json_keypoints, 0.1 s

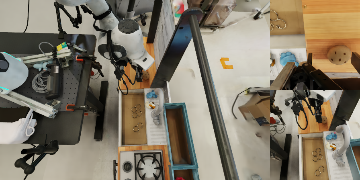R 597 115 185, 17 -3 -99, -9 99 -4, 72. Camera 592 -215 849, -3 33 -94, 100 8 0
{"arm": {"points": [577.5, 117.7, 303.6, 601.8, 68.8, 187.3, 593.1, 160.3, 183.3]}}

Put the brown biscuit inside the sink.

{"arm": {"points": [600.2, 153.5, 310.7, 618.3, 99.1, 195.7, 611.0, 190.5, 188.1]}}
